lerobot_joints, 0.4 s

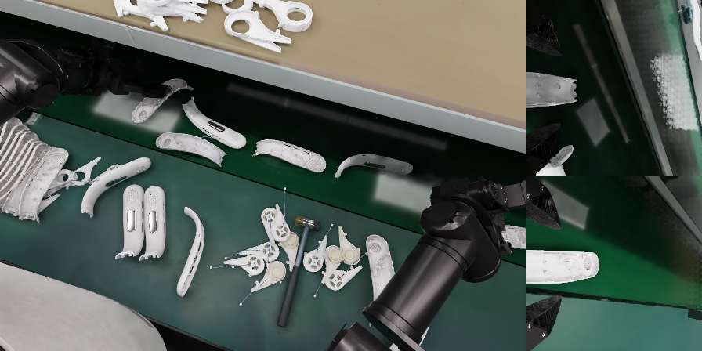R joints -25 -22 -17 -67 -47 26 -59, 492 -663 69, 20 -74 -65, -97 -26 0, 85. L joints -30 40 -29 -81 35 38 -17, 622 258 73, 66 -38 -64, -50 -87 -1, 85. Camera 146 -204 759, 38 13 -91, 33 -95 0
{"right_j1.pos": -24.7, "right_j2.pos": -21.6, "right_j3.pos": -17.4, "right_j4.pos": -66.8, "right_j5.pos": -47.3, "right_j6.pos": 25.8, "right_j7.pos": -59.1, "right_grip.pos": 92, "left_j1.pos": -29.6, "left_j2.pos": 40.3, "left_j3.pos": -29.3, "left_j4.pos": -81.3, "left_j5.pos": 35.3, "left_j6.pos": 38.1, "left_j7.pos": -16.7, "left_grip.pos": 92}

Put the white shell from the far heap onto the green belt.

{"right_j1.pos": -24.6, "right_j2.pos": -21.7, "right_j3.pos": -17.5, "right_j4.pos": -67.2, "right_j5.pos": -47.4, "right_j6.pos": 25.8, "right_j7.pos": -59.2, "right_grip.pos": 92, "left_j1.pos": -29.6, "left_j2.pos": 40.3, "left_j3.pos": -29.3, "left_j4.pos": -81.3, "left_j5.pos": 35.3, "left_j6.pos": 38.1, "left_j7.pos": -16.7, "left_grip.pos": 92}
